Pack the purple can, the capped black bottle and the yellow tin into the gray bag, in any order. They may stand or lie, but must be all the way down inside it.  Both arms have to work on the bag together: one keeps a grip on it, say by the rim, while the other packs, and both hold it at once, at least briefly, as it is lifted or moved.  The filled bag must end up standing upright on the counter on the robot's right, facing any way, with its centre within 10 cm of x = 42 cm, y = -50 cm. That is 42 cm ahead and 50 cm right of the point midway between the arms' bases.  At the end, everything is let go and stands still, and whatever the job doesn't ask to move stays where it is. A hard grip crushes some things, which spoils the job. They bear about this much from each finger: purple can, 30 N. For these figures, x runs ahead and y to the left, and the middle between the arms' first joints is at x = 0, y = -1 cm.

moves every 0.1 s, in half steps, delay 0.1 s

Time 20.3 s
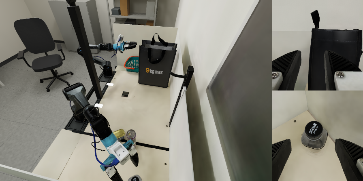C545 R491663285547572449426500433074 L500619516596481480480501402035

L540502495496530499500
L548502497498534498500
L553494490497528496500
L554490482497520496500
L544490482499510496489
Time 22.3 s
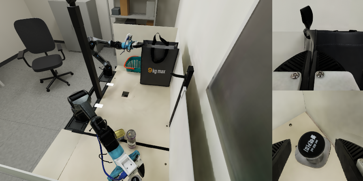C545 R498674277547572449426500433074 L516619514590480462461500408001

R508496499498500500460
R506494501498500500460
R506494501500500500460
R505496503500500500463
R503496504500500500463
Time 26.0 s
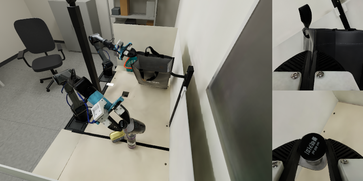C545 R486628324570561462428562469039 L498619469579497439449552431001

R472538570534506496490 L468532467530508485500
R472544572534506498490 L468538469530508485500
R475544567533506500490 L471538473529506483500
R475548567535506502490 L471546475529506483500
R476554569535504504490 L469552475531506480500
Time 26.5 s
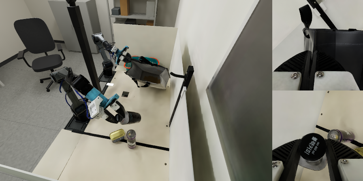C545 R480635337569567472428568487039 L489626460572503431447567448001

R477552565533504504490 L472550479529504483500
R479552565533504504490 L470556479529504481500
R479552565533504504490 L470562481527504481500
R479552567534504506490 L470566481527504481500
R479552567534502508490 L470570481527502481500
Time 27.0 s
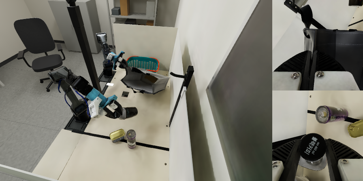C545 R475645349566574485426567505039 L480637454566509426452581466001

R479550567534502508490 L472572479527502481500
R479550567534502508490 L474574478527500481500
R484536550525502506490 L486552490518498487500
R484534550525502506490 L488552490516498489500
R483534552525502506490 L487558486516496489500
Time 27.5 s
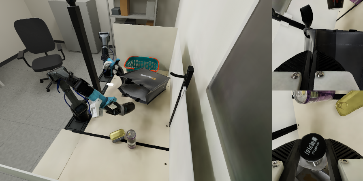C545 R471653360562579498423561519039 L472651448564515424461591485001

R482538556528500507490 L487564482516496487500
R485534551526500508490 L489554486512496490500
R486530547524500508490 L497530496505496495500
R485526543521502506490 L505510503
R487522539519502507490 L507502507498494500500
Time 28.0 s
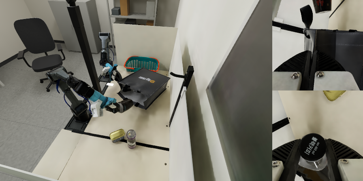C545 R468659368558581509421554528039 L469661444564518425468595495001

R488520535517500505490 L507502507498494500500
R489516530515500503490 L508500509
R491516528513500504490 L510500508496494501500
R491514528513500504490 L508500509
R491514528513500504490 L507502507
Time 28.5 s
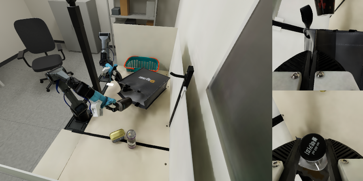C545 R467662373556582515420549534039 L469661444565517426468595494001

R491516528513500504490 L503502504
R492512522511500504490
R495510517509498503490
R496506513506498501490
R496506511
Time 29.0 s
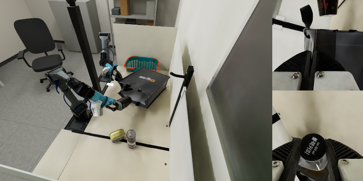C545 R466663375555582517419547535039 L470661444566517427469595493001

R496508511
R496508511
R496504509
R497502505
hold
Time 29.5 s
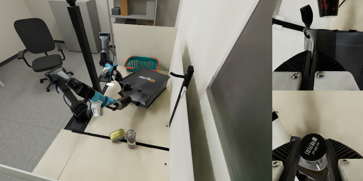C545 R466663377555581520419546535039 L470661444566517427468595493001

hold
hold
hold
R506512523502504500490
R511522551504508499490
R526530564506506499490
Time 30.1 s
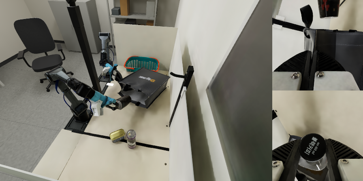C545 R466665379555581521419546536039 L470661444566517427468595493001

R535532561506504499490
R547530557506502497490
R553534556506500499490
R550536552506500501490
R546536551
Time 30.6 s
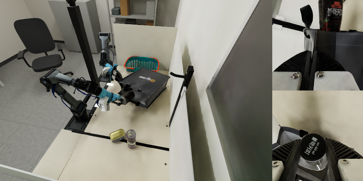C545 R472671394555579525419544538039 L470661444566517427468595493001

R541534549504500501490
R541534549
R541536549504500501490
R543534549504502501490
R533528539
